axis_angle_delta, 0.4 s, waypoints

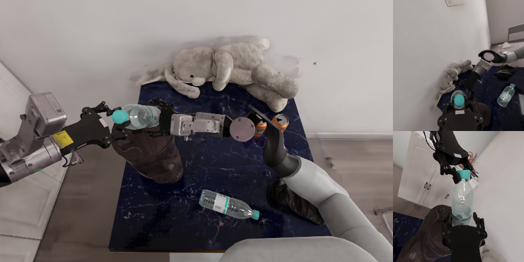R 456 185 358, 31 94 -12, 78 -18 60, 71. L 395 233 445, 65 -66 -38, -76 -51 -40, 30. Camera 113 86 823, 52 -5 -85, -10 -100 0

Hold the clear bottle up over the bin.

right position: 0.5 1.6 -0.1; rotation: -0.25 -0.85 0.46 0.1
left gripper: 0.0
